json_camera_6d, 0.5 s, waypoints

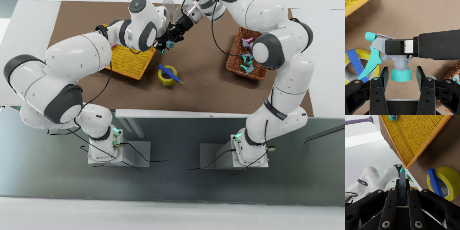R -34 -385 1050, -74 63 24, 49 25 84, 14. L -7 -362 1026, 35 8 93, 75 -62 -22, 48. Camera 1054, 0 -33 -94
{"right": {"position": [-0.034, -0.385, 1.050], "rotation": [-0.467, -0.733, 0.494, 0.485, 0.255, 0.836], "gripper": 0.014}, "left": {"position": [-0.007, -0.362, 1.026], "rotation": [-0.565, -0.778, 0.276, 0.749, -0.624, -0.223], "gripper": 0.048}}

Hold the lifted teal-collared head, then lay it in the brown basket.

{"right": {"position": [-0.031, -0.387, 1.049], "rotation": [-0.463, -0.732, 0.499, 0.491, 0.256, 0.833], "gripper": 0.000}, "left": {"position": [-0.023, -0.335, 0.985], "rotation": [-0.579, -0.747, 0.326, 0.737, -0.651, -0.183], "gripper": 0.047}}
